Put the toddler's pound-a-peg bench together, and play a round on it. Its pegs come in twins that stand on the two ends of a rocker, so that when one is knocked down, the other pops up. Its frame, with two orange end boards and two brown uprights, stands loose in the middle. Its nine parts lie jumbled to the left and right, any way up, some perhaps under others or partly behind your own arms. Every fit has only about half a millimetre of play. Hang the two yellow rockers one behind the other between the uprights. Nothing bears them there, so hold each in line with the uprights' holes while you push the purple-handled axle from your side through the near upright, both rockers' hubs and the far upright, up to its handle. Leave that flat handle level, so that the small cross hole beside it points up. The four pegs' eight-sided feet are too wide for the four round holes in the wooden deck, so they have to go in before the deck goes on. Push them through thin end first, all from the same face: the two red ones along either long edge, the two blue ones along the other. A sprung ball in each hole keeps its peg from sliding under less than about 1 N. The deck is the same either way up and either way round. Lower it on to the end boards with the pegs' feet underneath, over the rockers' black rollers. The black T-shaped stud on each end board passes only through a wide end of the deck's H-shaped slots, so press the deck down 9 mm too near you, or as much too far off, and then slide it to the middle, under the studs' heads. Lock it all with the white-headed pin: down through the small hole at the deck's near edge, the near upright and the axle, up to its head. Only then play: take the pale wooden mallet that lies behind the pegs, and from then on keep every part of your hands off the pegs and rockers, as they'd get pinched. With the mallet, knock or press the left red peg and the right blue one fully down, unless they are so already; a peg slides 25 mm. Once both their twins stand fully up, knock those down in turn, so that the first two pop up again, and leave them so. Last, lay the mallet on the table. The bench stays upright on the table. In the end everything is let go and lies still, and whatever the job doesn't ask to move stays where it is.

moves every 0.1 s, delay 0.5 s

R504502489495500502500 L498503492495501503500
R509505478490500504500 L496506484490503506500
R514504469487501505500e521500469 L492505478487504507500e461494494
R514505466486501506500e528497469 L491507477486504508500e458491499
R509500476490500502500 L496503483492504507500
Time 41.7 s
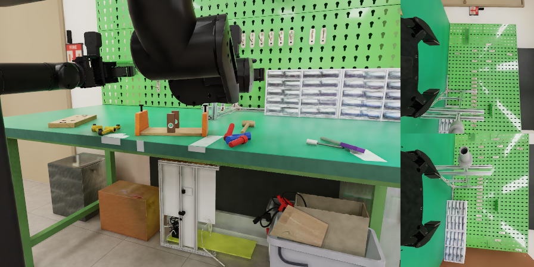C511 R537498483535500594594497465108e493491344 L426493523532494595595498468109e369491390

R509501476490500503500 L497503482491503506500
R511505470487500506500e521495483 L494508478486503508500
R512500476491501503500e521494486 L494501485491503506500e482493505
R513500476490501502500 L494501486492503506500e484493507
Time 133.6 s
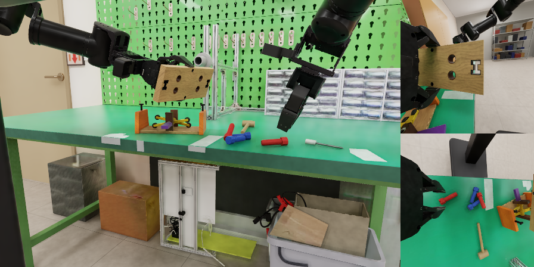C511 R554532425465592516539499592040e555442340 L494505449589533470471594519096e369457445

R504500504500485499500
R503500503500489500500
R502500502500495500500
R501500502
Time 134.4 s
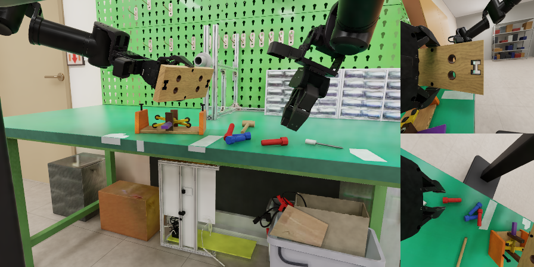C511 R557532426461592498496500600040e550446357 L494505449589533470471594519096e369457445

hold
R498509500
R497515500
R496517498500499500500
R497513499
R497510499
R497509499
R498509498
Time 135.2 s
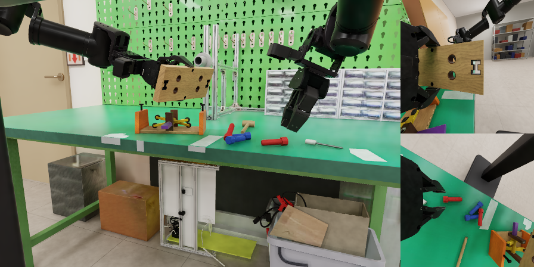C511 R557535426462592499496500600040e549447358 L494505449589533470471594519096e369457445

R498509499
R498508499
R498507499
R499505499
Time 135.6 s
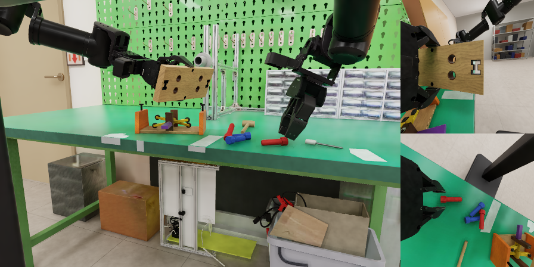C511 R556540426462593499495499600040e547450361 L494505449589533470471594519096e369457445

R499503499
R499501499499500500460
R500501499499500500460
R500501500500500500471
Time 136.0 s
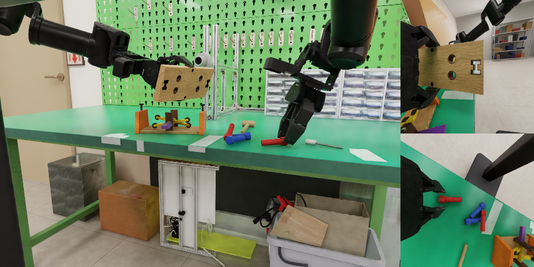C511 R556542426462593499495499600040e546451362 L494505449589533470471594519096e369457445

R500500500500500500479
R500500500500500500479
R500500499500500500479
hold
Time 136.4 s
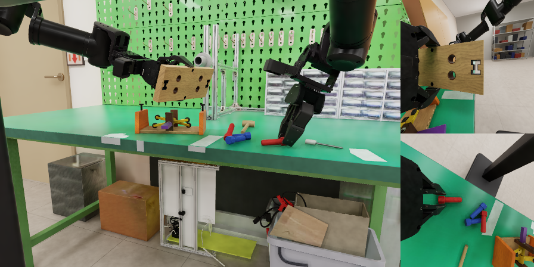C511 R555543426462593498495500600021e546451363 L494505449589533470471594519096e369457445

hold
hold
hold
R498485501
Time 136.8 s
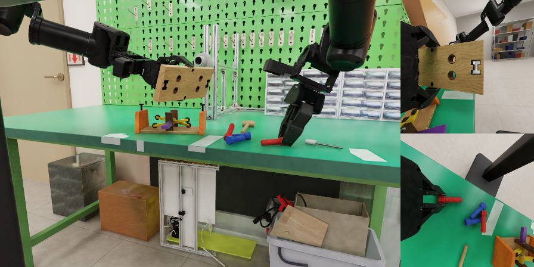C511 R555543426462593498495500600021e546451362 L494505449589533470471594519096e369457445

R497469502500501501490
R487469510502507504490
R477477517502511507490
R477487512501508507490
R477489512502509507490
R474488515502512508490
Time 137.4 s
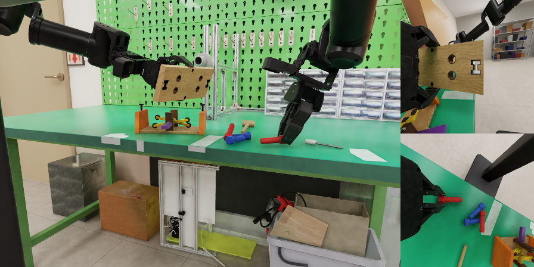C511 R554538426461592498495501600021e548449359 L494505449589533470471594519096e369457445

R476490513501509507490
R476490513502509507490
R473487516502512508490
R476489513501509506490
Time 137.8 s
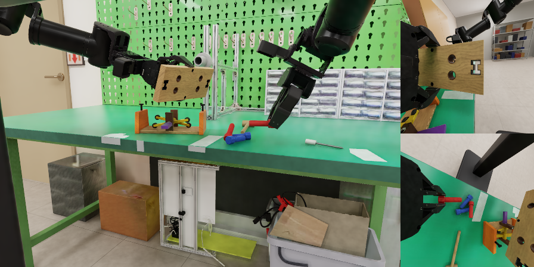C511 R544530433452587508514498599021e551447353 L494505449589533470471594519096e369457445

R475489514502509507490
R472487516502512509490
R477489512501510507490
R478490512501508506490e498507495
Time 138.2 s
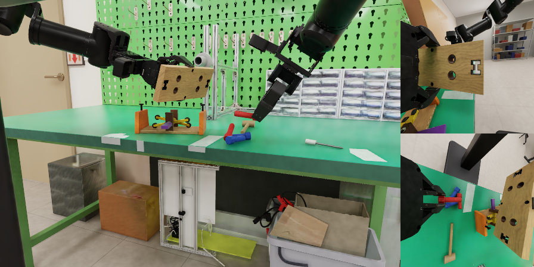C511 R535526438446582517528498596021e552447350 L494505449589533470471594519096e369457445

R479490513501509506490e497508496
R478490512502508506490
R483493508501505505490
R487494506501503503490
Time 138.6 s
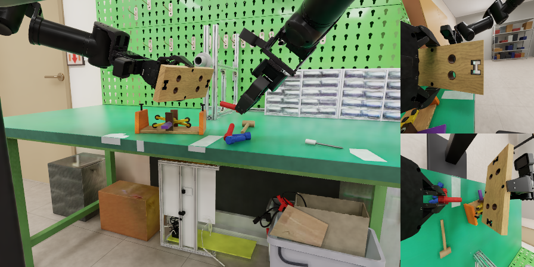C511 R526522444441576527542500591021e552447348 L494505449589533470471594519096e369457445

R489494507
R489494506
R491495506
R493495506
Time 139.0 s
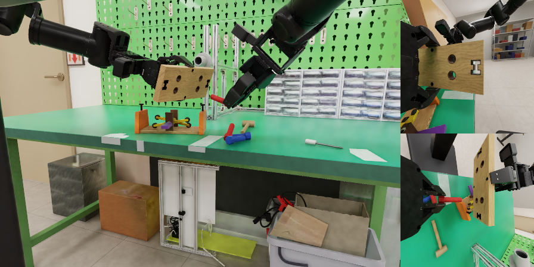C511 R519519449439571535552502586021e552449347 L494505449589533470471594519096e369457445

R493495506500501501490
R493494506
R493495505
R496496503
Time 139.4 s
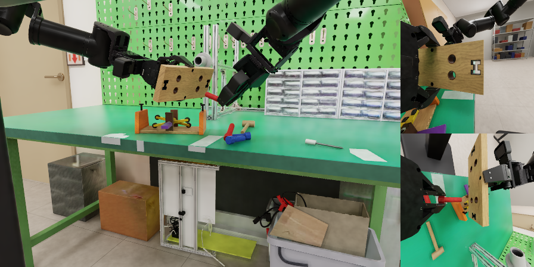C511 R515518450439571536553503585021e551450348 L494505449589533470471594519096e369457445

R498497502
R499498502
R500498501
R500498501
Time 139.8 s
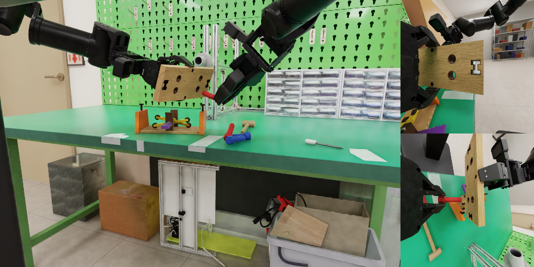C511 R513517452439571536554503584021e551450349 L494505449589533470471594519096e369457445

R500498501
R500498501
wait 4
R496498503
R492496506
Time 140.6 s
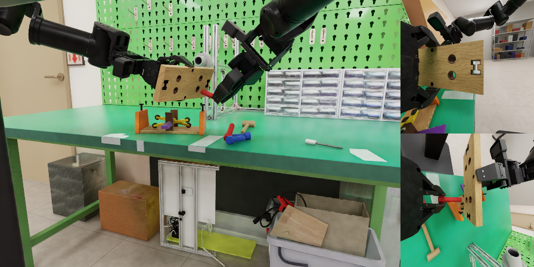C511 R512516452439570536554503584022e551450349 L494505449589533470471594519096e369457445

R493496505501500501490
R495497504
R496499503
R496499503
R497498502
R497499502
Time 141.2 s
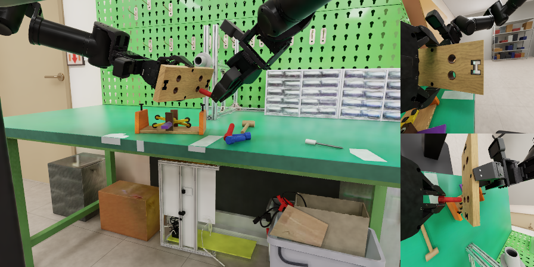C511 R510515454439570537554503584022e551450350 L494505449589533470471594519096e369457445

R497501501
R497500500
R497499500
R497498500
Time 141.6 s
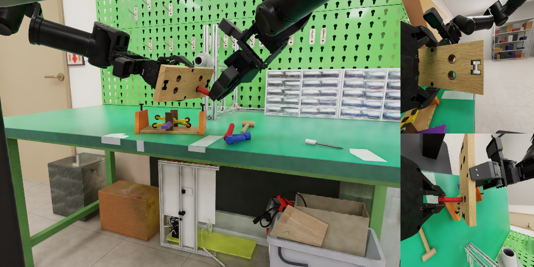C511 R509514455438570537554503584022e550450351 L494505449589533470471594519096e369457445

R497497501
R496498502
R495499504
R496499503
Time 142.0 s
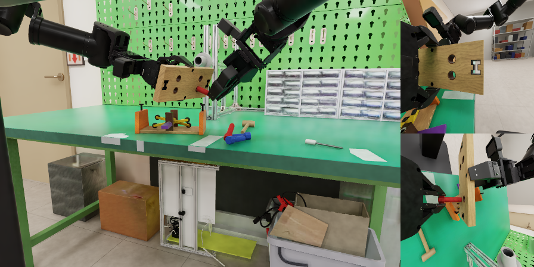C511 R509514455439570537554503584022e550450351 L494505449589533470471594519096e369457445

R497499502
hold
hold
R496498503
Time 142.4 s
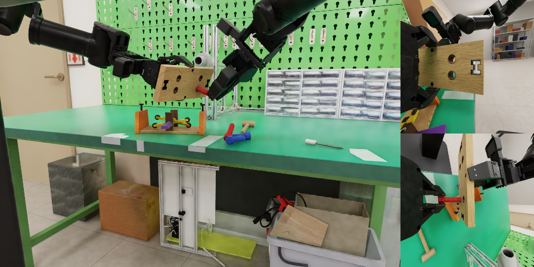C511 R508514455439570537554503584022e550450351 L494505449589533470471594519096e369457445

R493496505500499499490
R491495506
R490495507
R490495506
R494497504
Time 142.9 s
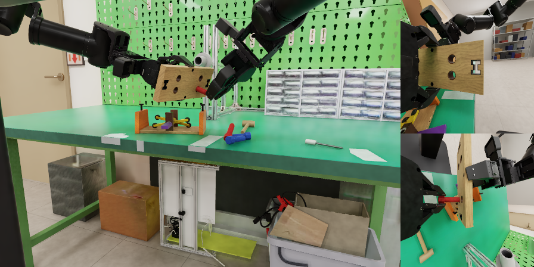C511 R507514456439570537554503584022e550450352 L494505449589533470471594519096e369457445

R495497503
R493497504
R492496505
R492496505
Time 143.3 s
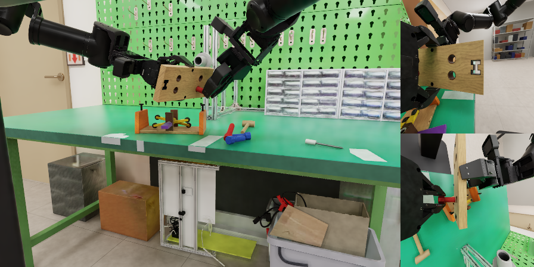C511 R504512458439571536553503585022e549450354 L494505449589533470471594519096e369457445

R495497503
R497498502
R498499501
R498499501
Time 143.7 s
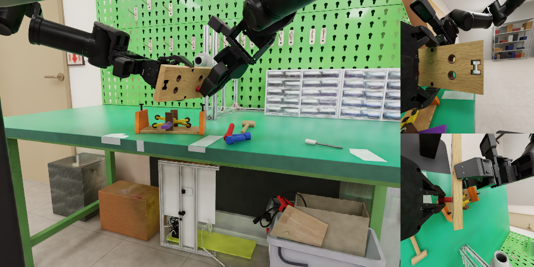C511 R502511459439571536553503585022e549451356 L494505449589533470471594519096e369457445

R499499501
R499499501
hold
hold
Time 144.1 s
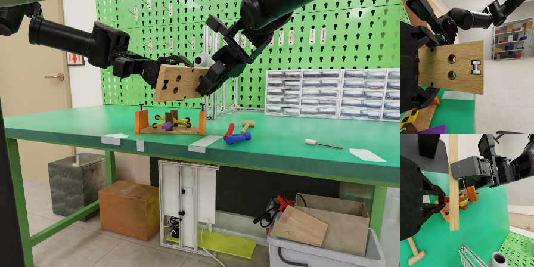C511 R501511460439570536553503585022e548451357 L494505449589533470471594519096e369457445

hold
hold
R499499500500500501514
R500499500500500501511
R500499500500500500509
R502503499
R501502499
R501502499
R501502499
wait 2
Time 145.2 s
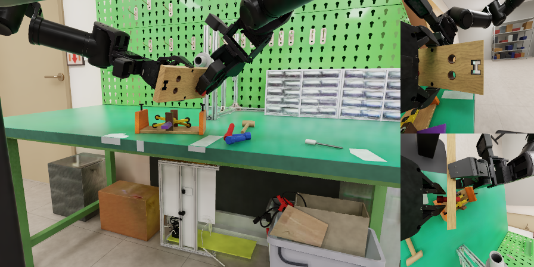C511 R501510460438570536553502585031e548451356 L494505449589534470471594519096e369457445

R512496492500501500500
R524492484499502500500
R523492486
R513499489497509501500
R505505489494516502500
R504509486493517502500
R503508487493517502500
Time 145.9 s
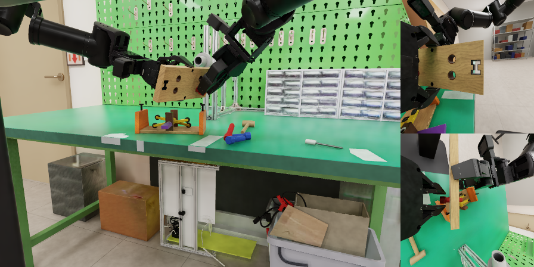C511 R505509457439570536554503584031e550450354 L494505449589534470471594519096e369457445

R503509487492518501500
R502508488493517501500
R502508489493517502500
R503509488492518502500
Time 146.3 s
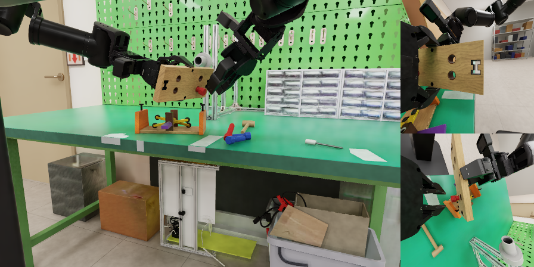C511 R509511453445572543569510572031e552448348 L494505449589534470471594519096e369457445

R503509488493517502500
R501508489493517502500
R502509488493517502500e492516493
R501509489493517502500e491517493
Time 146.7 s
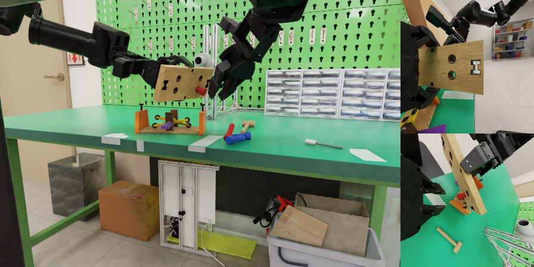C511 R511514448456576548585518549031e552450344 L494505449589534470471594519096e369457445

R500510488493518503500
R502511489492518503500
R503511489493518502500
R503510490493518502500
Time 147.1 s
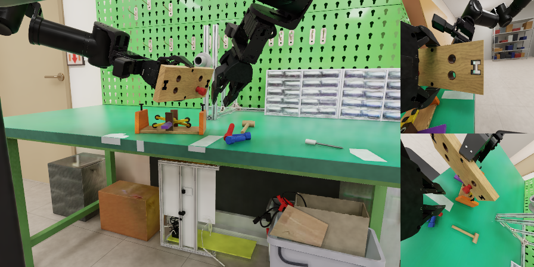C511 R513518444468581549594523524031e550454341 L494505449589534470471594519096e369457445

R501510488493518503500
R502510489493518502500
R501511488492517502500
R500510488493517503500
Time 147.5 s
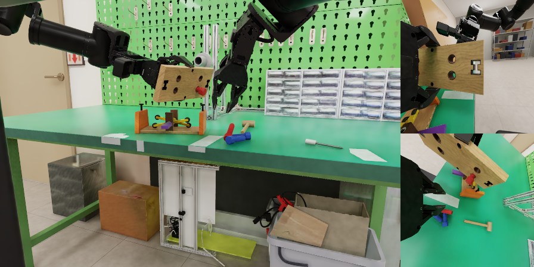C511 R515522439480586547596526492031e547460338 L494505449589534470471594519096e369457445

R501509489493518502500
R501509489493517502500
R498505493496510502500
R499504494497508502500
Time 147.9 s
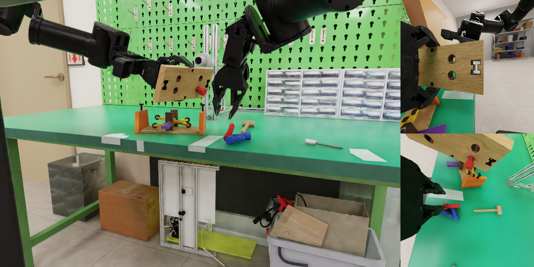C511 R516526434489590542591526467031e544463335 L494505449589534470471594519096e369457445

R500504495497509501500
R500505495497509501500
R499503495497508502500
R500503495497508501500
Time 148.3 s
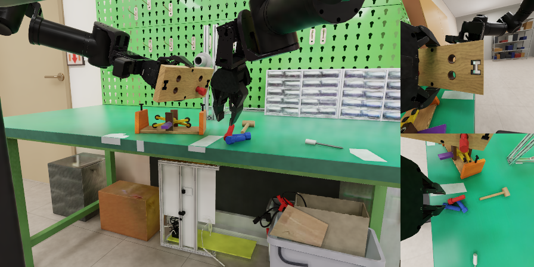C511 R517529430496593535581524446031e542466332 L494505449589534470471594519096e369457445

R500504495497509501500
R498503497498507501500
R498501499499503501500
hold
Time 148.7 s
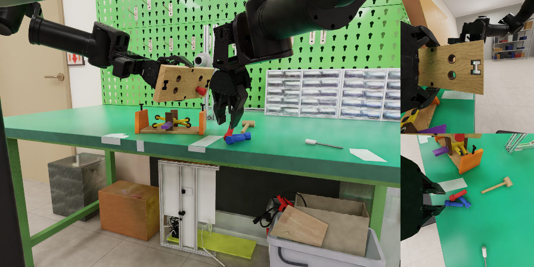C511 R518531428499595531573522436031e540468331 L494505449589534470471594519096e369457445

hold
hold
R500507502
R500514502
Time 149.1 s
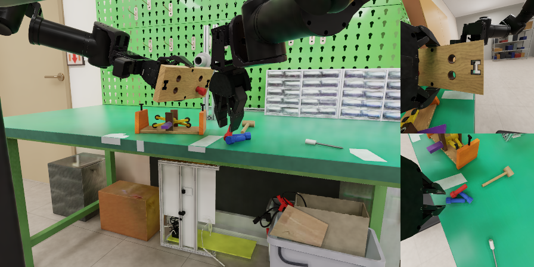C511 R518533427501596528567520429031e538470330 L494505449589534470471594519096e369457445

R500516501
R499512501
R499510501
R499509501
R500508501
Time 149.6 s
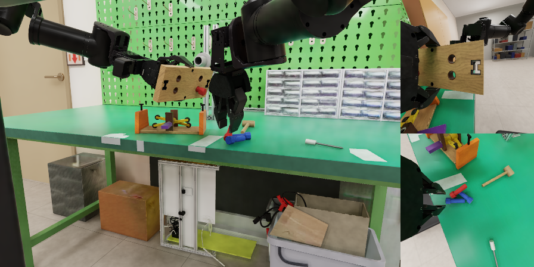C511 R518535427501596528567521428031e538470330 L494505449589533470471594519096e369457445

R500508501
R500508501
R499507501
R499504501
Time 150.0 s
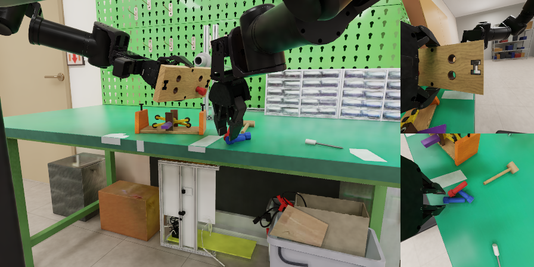C511 R518539428501596528567521428031e537471331 L494505449589533470471594519096e369457445

hold
R499502499500500500468
R499502499500500500468
R499502499500500500478
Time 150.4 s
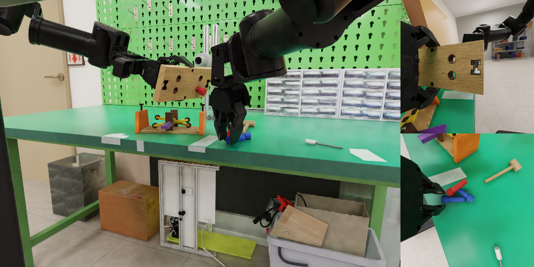C511 R518542428501596528567521428031e536472332 L494505449589533470471594519096e369457445

R499501499500500500478
R499501499500500500478
R499502499
R499502499
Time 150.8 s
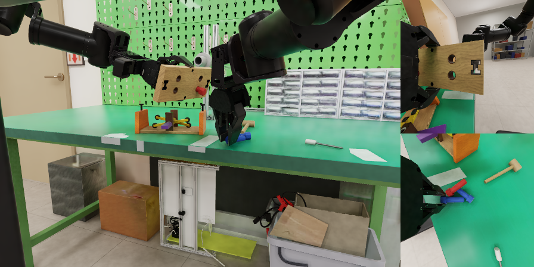C511 R518542428501596529567521428022e536472332 L494505449589533470471594519096e369457445

R499501499
R499501498
R499501498
R499501499
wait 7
R500486499
R500471500500498500490
R503470507504492497490
R506477512506486495490
R505484511506483495490
R506485512507483495490
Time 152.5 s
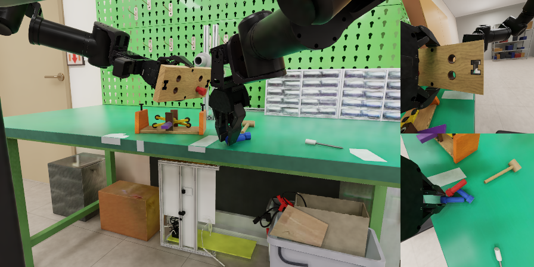C511 R517541427500596527567520428022e537471332 L494505449589533470471594519096e369457445

R507486512507484495490
R507486511507484495490
R506486511506483495490
R506486511506483495490
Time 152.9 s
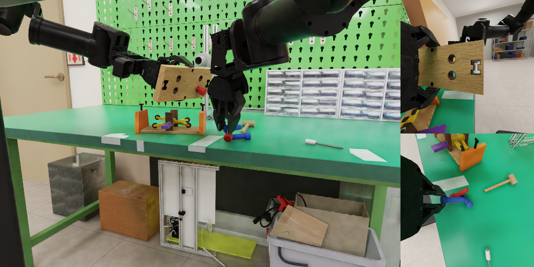C511 R517533429498595532579521443022e540468332 L494505449589533470471594519096e369457445

R506485513507483495490
R506485512507483495490
R505485512507483495490
R504485512507483495490
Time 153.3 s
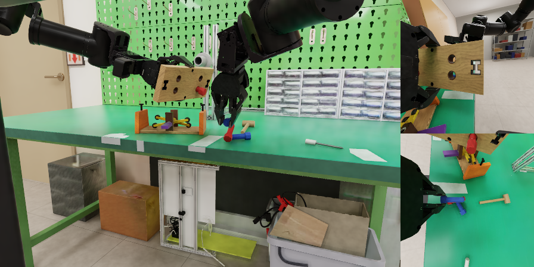C511 R517530432495592539592520466022e544463334 L494505449589533470471594519096e369457445

R504484511507483495490
R503484511507483495490
R504485511506483495490
R503485511506483495490
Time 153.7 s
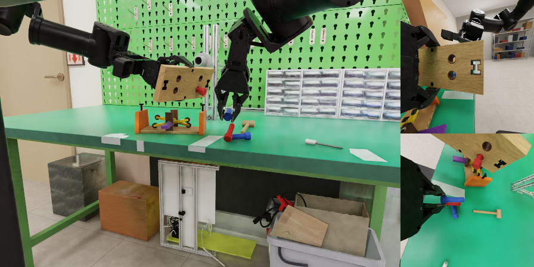C511 R519526435489589544598516492022e547459337 L494505449589533470471594519096e369457445

R503484511507483495490
R502484511507483495490
R503485511507483495490
R502484511507482495490
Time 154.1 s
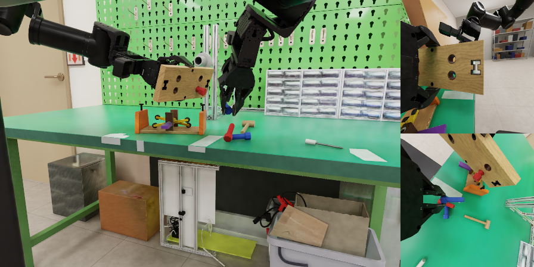C511 R519523438482586548598510519022e550455338 L494505449589533470471594519096e369457445

R502485510507482495490
R502485511507483495490
R503486510507483496490
R503486510507483496490
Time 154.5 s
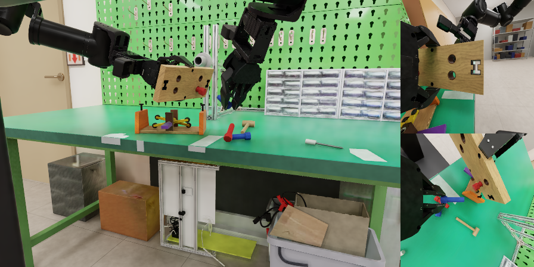C511 R520519441475584549590502543022e552450338 L494505449589533470471594519096e369457445

R504487510506484495490
R503486510506484495490
R499487511505490497490
R497490509503497499490
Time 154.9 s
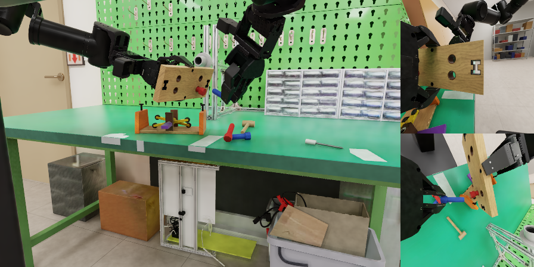C511 R519515444467581548576492565022e554446339 L494505449589533470471594519096e369457445

R494491508
R494492508502498500490
R493491508
R494491508
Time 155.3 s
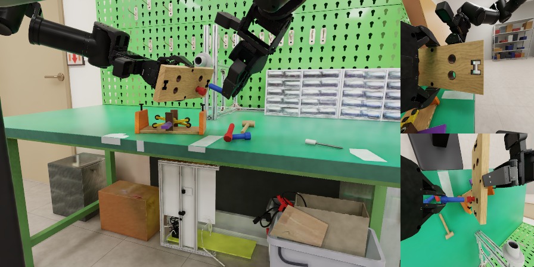C511 R520512447462580546560484578022e555444339 L494505449589533470471594519096e369457445

R495492507
R496493506
R498494505
R499494504
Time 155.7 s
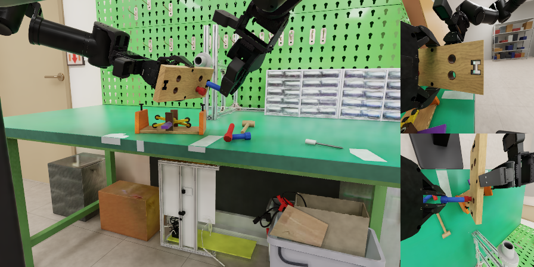C511 R518510449461580546559483579022e555444341 L494505449589533470471594519096e369457445

R499494504
R499494504
R500496503
R500497501
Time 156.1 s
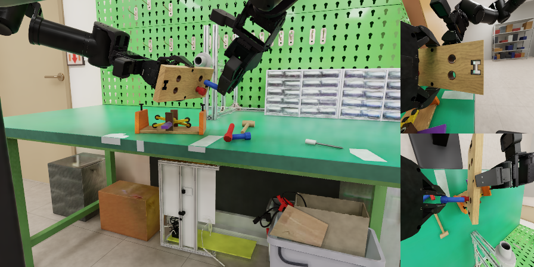C511 R516510450461580546559483579022e554444342 L494505449589533470471594519096e369457445

hold
hold
hold
hold
